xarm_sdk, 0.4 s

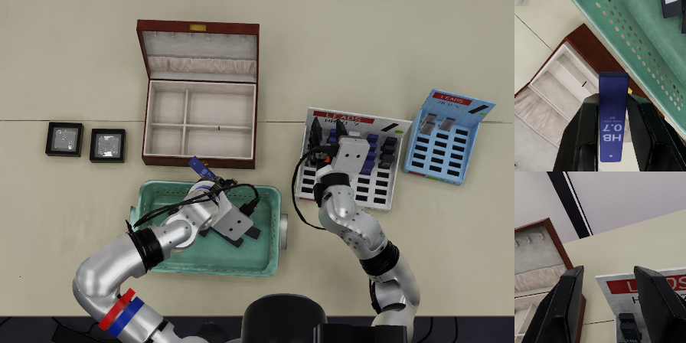R 422 -78 218, 99 10 -14, 5 -95 -32, 38. L 326 116 138, 46 -12 -88, -61 68 -42, 19. Camera 1 35 1367, 28 1 -96, 3 -100 0
right.set_servo_cartesian([422.2, -77.6, 218.2, -113.0, -69.5, -62.7])
right.set_gripper_position(402)
left.set_servo_cartesian([326.1, 116.1, 138.4, -154.7, 13.8, -131.6])
left.set_gripper_position(202)

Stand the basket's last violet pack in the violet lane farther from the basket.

right.set_servo_cartesian([407.5, -71.6, 292.0, -125.1, -73.1, -40.1])
right.set_gripper_position(404)
left.set_servo_cartesian([410.2, 74.9, 180.7, -150.8, 43.5, -148.7])
left.set_gripper_position(66)
